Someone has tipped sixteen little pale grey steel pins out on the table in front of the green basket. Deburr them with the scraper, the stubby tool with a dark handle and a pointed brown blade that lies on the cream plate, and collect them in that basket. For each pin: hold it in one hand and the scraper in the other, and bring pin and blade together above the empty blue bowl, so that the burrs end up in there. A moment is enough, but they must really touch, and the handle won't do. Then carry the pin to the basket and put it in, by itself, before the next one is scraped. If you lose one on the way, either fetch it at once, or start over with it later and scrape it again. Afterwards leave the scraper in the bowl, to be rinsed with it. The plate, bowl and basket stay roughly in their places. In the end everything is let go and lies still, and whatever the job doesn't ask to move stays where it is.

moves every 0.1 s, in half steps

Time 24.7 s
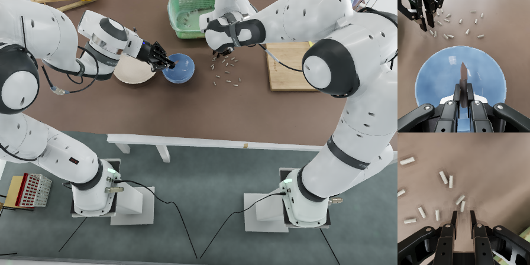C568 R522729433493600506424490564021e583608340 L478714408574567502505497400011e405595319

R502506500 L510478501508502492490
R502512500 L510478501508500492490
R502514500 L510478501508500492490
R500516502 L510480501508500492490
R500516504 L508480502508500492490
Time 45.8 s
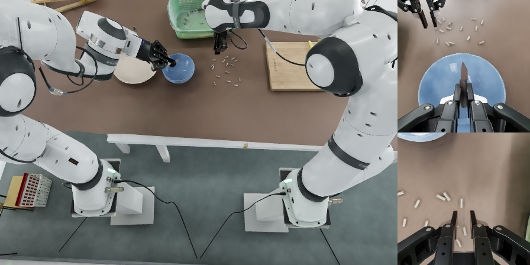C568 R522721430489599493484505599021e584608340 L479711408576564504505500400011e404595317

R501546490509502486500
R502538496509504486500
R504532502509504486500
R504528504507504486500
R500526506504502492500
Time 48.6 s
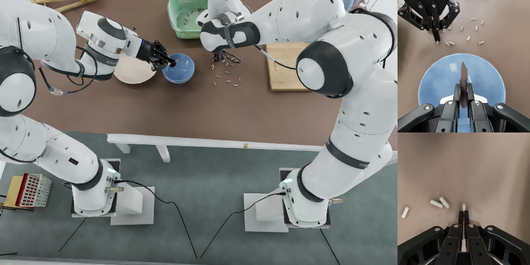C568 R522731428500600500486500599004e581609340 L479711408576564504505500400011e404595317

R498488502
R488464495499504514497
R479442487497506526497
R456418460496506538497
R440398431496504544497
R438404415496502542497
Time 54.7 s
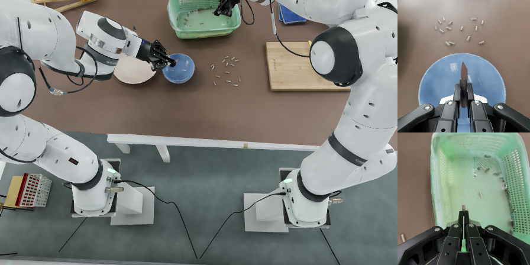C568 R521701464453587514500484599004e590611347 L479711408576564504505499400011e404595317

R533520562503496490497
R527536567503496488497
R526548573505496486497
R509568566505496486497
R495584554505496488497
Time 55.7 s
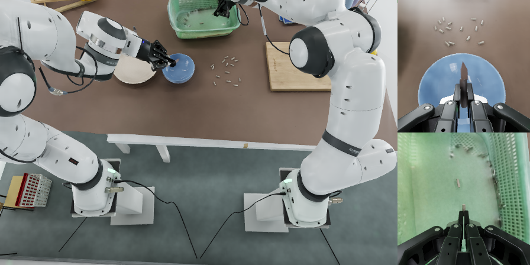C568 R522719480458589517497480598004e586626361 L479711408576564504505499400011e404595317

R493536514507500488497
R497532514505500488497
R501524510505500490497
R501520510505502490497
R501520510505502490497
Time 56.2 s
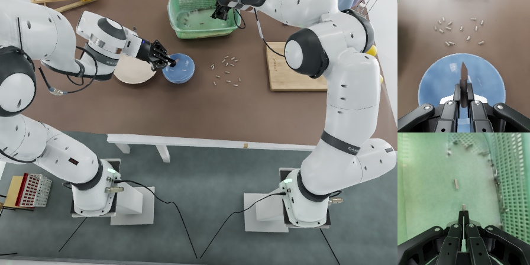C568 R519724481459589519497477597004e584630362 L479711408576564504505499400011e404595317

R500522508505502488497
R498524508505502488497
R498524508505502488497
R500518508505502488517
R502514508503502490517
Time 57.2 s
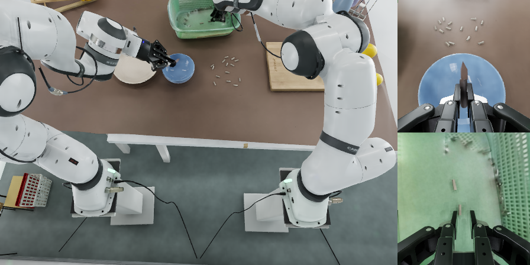C568 R518727482461589522497475597021e583631363 L479711408576564504505499400011e404595317

R506508502501500490500
R506508502501500490500
R506508502502500492500
R506508502502500492500
R506508502502500492500
R506508502502500492500
R506506502502500492500
R506506502502500492500
R504506502502502492500
R504506502502502494500
R502506502502502494500
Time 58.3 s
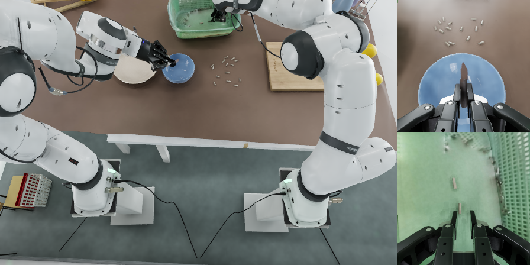C568 R519727482462590522496475597021e582631363 L479711408576564504505499400011e404595317

R502504502502502494500
R502504502502502494500
R502504502502502494500
R504504502502500494500
R504504502502500494500
R502504502
hold
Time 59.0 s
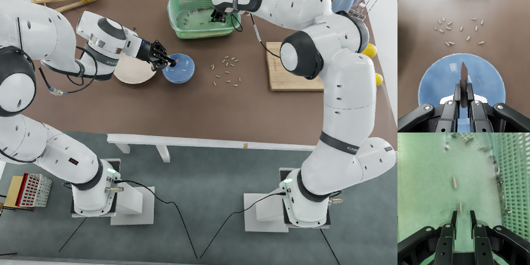C568 R519727482463590522496475597021e582631363 L479711408576564504505499400011e404595317

hold
hold
R516470493494500496500
R527436483488498497500
R541398470482494499500
R554368459478494499500
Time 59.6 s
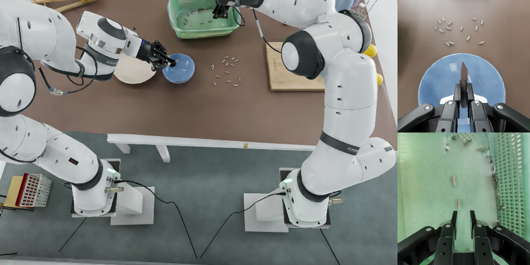C568 R521720482464592518495479598021e583629362 L479711408576564504505499400011e404595317

R565364433476492499500
R572374410474492499500
R563416393476492501500
R552454381478494501500
R544484374480494503500
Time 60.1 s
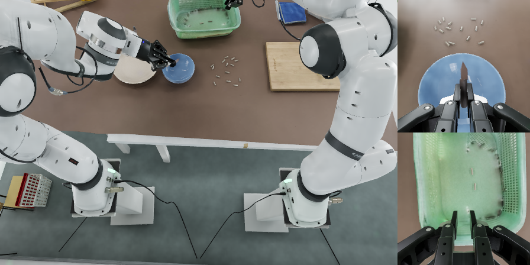C568 R533701471465593505492492599021e590618355 L479711408576564503505499400011e404595317

R525496397486494503500
R525496395486492505500
R524492389484490507500
R530490378482490509500
R525488399486492509500
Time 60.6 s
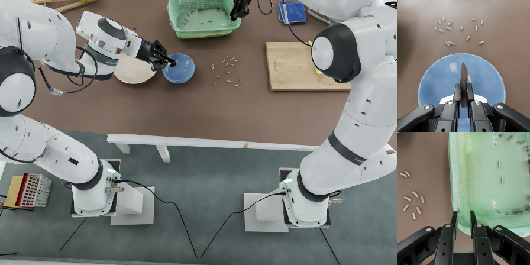C568 R538702457466594496491500600021e593611348 L479711408576564503505499400011e404595317

R527488394486492509500
R526488389486492509500
R530492376484492509500
R521490399488492509500
R521506403490492505500
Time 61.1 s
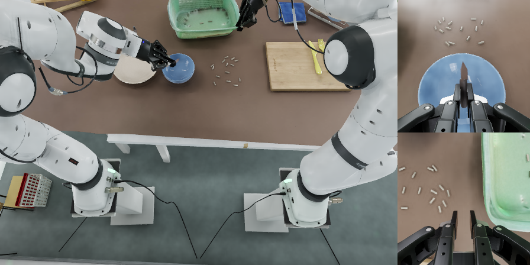C568 R543703444466593489489507599021e595605340 L479711408576564503505499400011e404595317

R517520409494492502500
R515532411494494500500
R512526427496494500500
R509526443502494496500
R506526456504494492500
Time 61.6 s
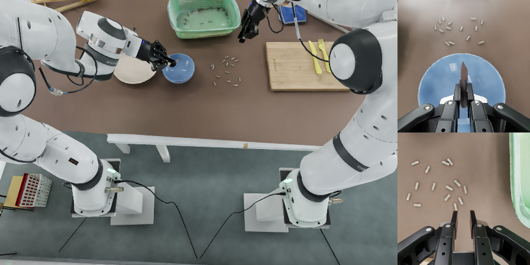C568 R545708435468594485488511599021e596603337 L479711408576564503505499400011e404595317

R506526464505494490500
R504524466505496490500
R504516468503496490500
R504512470503498490500
R505512474503498488500
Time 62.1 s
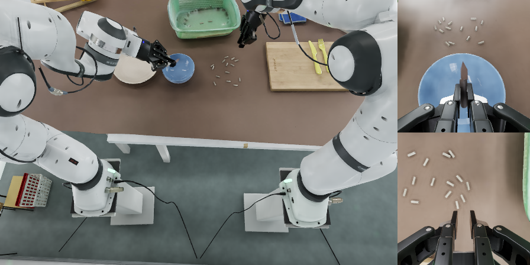C568 R546713433475596487486510599021e595603336 L479711408576564503505499400011e404595317

R505514474503498488500
R503516474503498486500
R503512476503498490500
R503508478504498494500
R503504480
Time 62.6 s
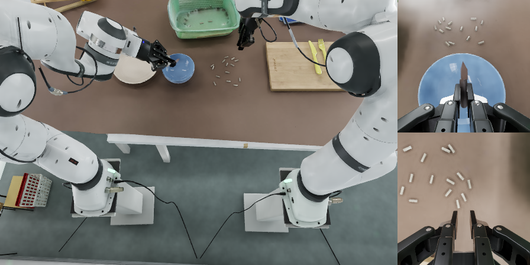C568 R545715432482598489486509599021e594603336 L479711408576564503505499400011e404595317

R507502482
R507500482
R507500482
R507500482
R507500482
R505498482
R503494484
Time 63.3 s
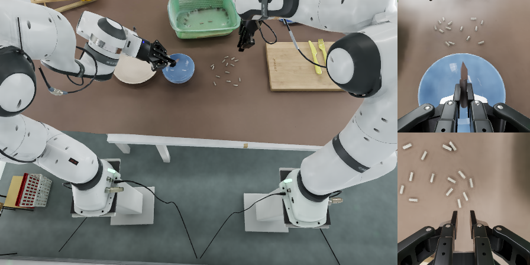C568 R546717431482598489486509599021e594603335 L479711408576564503505499400011e404595317

R501492488
R502492492
R500494494
R500496496
hold
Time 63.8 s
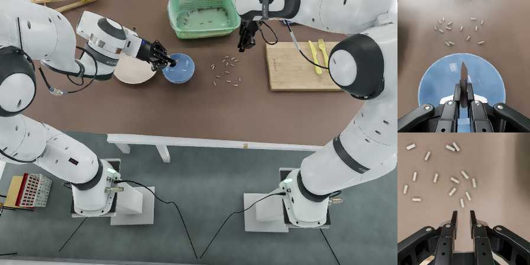C568 R546716430482598489486508599021e594602334 L479711408576564503505499400011e404595317

hold
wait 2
R502522498504500494500
R502540496507500488500
R500542494505500488500
R496544492505500488500
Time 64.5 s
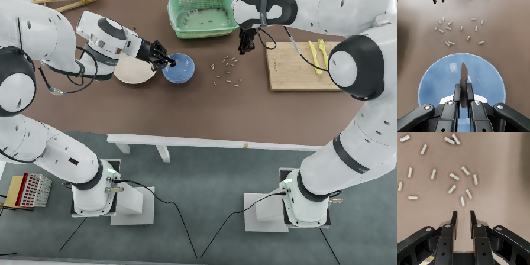C568 R547719429488599492486506599021e594602333 L479711408576564503505499400011e404595317

R494540496505500490500
R496538500505502490500
R496536502505502490500
R496530504504502492500
R496530506504502492500
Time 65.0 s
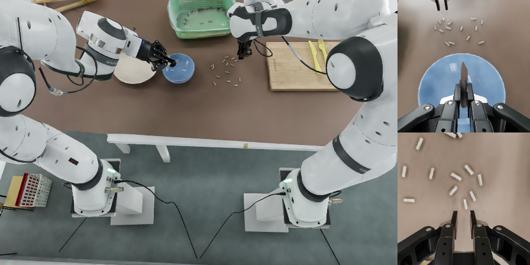C568 R547724427494600496486503599021e593602333 L479711408576564503505499400011e404595317

R498528506504500492500
R498530508505500490500
R498532506505502490500
R498526508504502492500
R498520508
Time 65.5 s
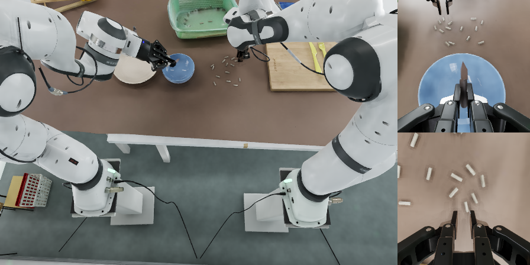C568 R547727427499600500486500599021e592602333 L479711408576564503505499400011e404595317

R501514510
R501512512
R501512512
R499512510
R497510510
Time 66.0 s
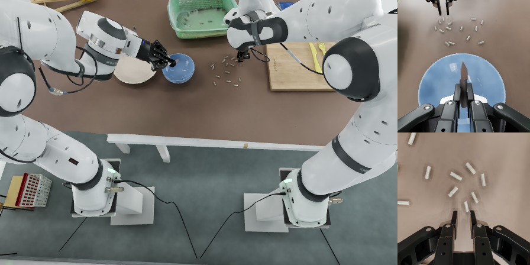C568 R547728427500600500486500599021e591602334 L479711408576564503505500400011e404595317

R497508510
R497508510
R497508510
R497508510
R496506508
R494504508
R496502508
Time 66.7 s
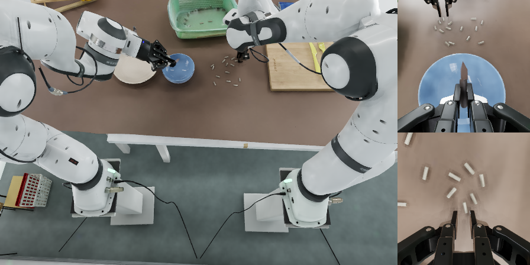C568 R547729427500600500486500599021e591603334 L479711408576564503505500400011e404595317

R498500506
R498498504
R498498504
R498498504
R498498504
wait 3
R500504500
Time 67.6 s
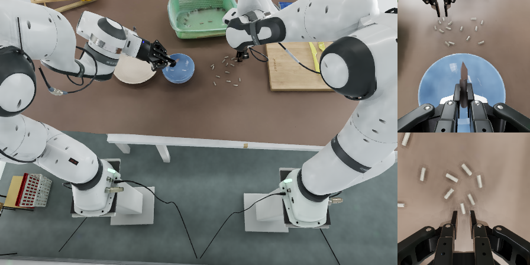C568 R547729428500600500486500599021e590603335 L479711408576564503505500400011e404595317

R500508500
R502510498
R500510500
R500510500
R500510502
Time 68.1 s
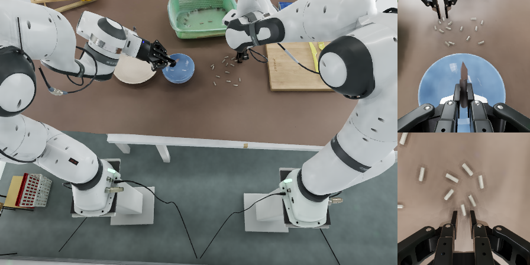C568 R547731428500600499486501599021e590604336 L479711408576564503505500400011e404595317

R500508502
R500504500
hold
hold
R500502500502500500486
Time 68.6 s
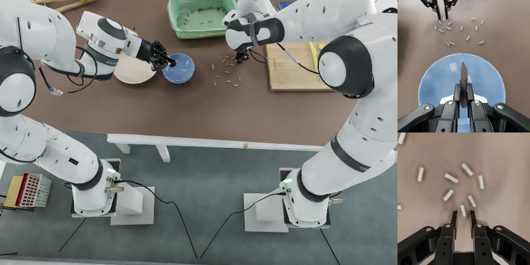C568 R547731428500600500486500599020e590604336 L479711408576564503505500400011e404595317

R500502500502500500486
R500502500500500500480
R500502498500500500493
R500502498500500500494
hold
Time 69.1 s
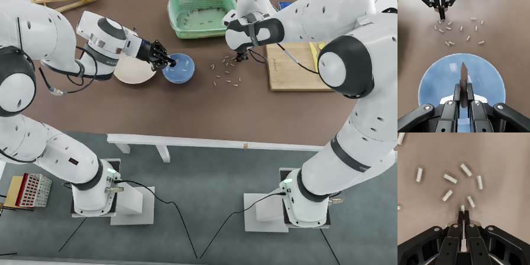C568 R547731428501600500486500599005e590604336 L479711408576564503505500400011e404595317

R500494498
R500488498
R488470493499502510496
R475452487499504520496
R451444474497504526496
R432442463498502530496
R424446456497500528496
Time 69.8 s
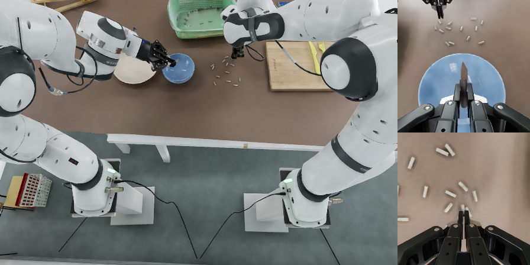C568 R540726428492600500489499599005e590603334 L479711408576564503505500400011e404595317

R421452450497500528496
R421456448497500526496
R423458448499500526496
R423456448499500526496
R423456446499500526496
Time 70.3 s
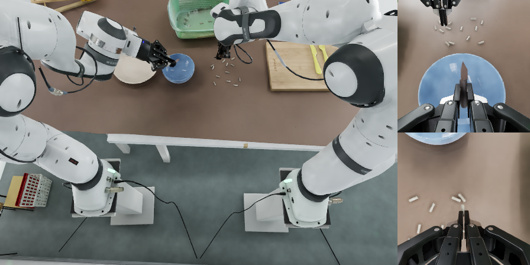C568 R523720422478597499491499600005e590601331 L479711408576564503505500400011e404595317

R425456446499500526496
R425458446499500526496
R425460444499500526496
R427462444499500526496
R425466448499502526496
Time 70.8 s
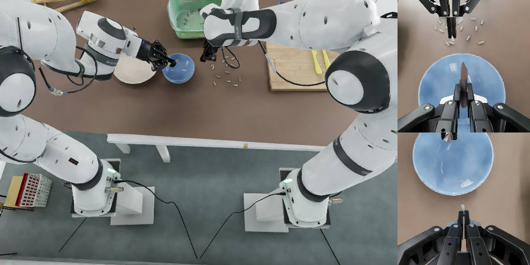C568 R505714414462593498493500600005e589600328 L479711408576564503505500400011e404595317

R430470456499502526496
R438476463499502524496
R449482473499500524496
R457486482499500524496
R465492488499500522496
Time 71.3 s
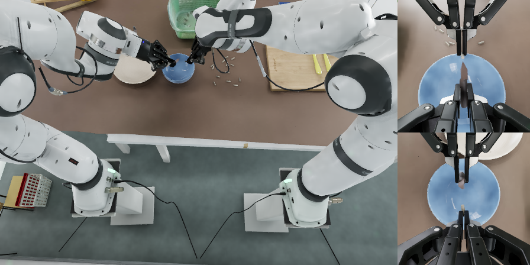C568 R493710409450586497495500600004e587600327 L479711408576564503505500400011e404595317

R476496493499502518496
R480496495501500514496
R482492497501500512496
R482488497501500510496
R484486497500500508496
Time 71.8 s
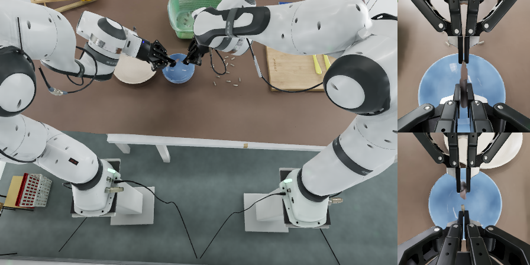C568 R490710408446584497496501600004e587601327 L479711408576564503505500400011e404595317

R482484499500500508496
R478480499500500508496
R482484499500500508496
R484486499500500506496
R490490499500500506497
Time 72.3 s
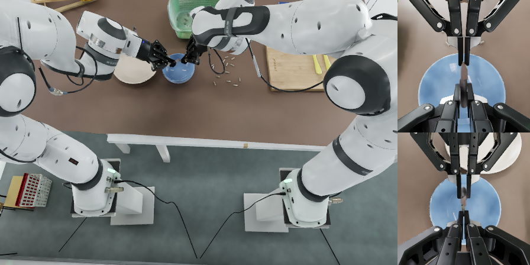C568 R488708408445583497495500600004e587601327 L479711408576564503505500400011e404595317

R492492500
R492494500
R492494500
R492494500
R492492500
R492492500
R492492500
R492492500
R492492500
R494494498
R492492498
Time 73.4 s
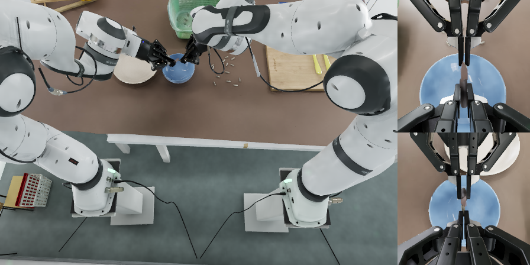C568 R487708409444583498496500600004e587601327 L479710408576564504505500400011e404595317

R490492497 L502502498
R490492497 L502502498
R490492497 L502502498
R490492497 L502502498
R490492497 L502502498
R492492496 L502502498
R492492496 L502502498
R492492496 L502502498
R492492496 L502502498
R510494509504498500497 L502502498
R529496523508496496497 L502502498
R545494548512496493497 L504502498
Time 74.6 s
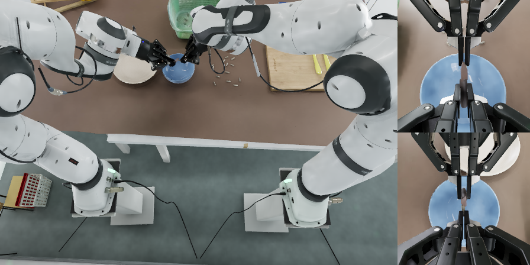C568 R488708409443582498494498600004e587601327 L479710408576564504505500400011e404595317

R558494573516496491497 L504502498
R558496571514496491497 L504502498
R558502577511496489497 L502502498
R556508579509494488497
R555510589507494486497
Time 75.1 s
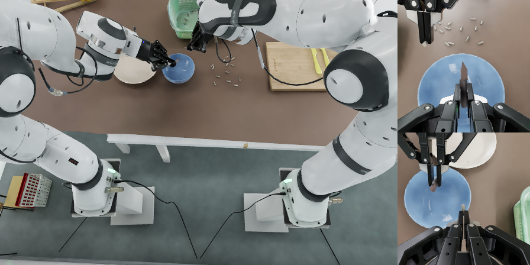C568 R494704422445583505493489599004e588601330 L479711408576564503505500400011e404595317

R548514570503494488497
R548514574503494488497
R550514576505494488497
R554510585505494486497
R548512568503494488497
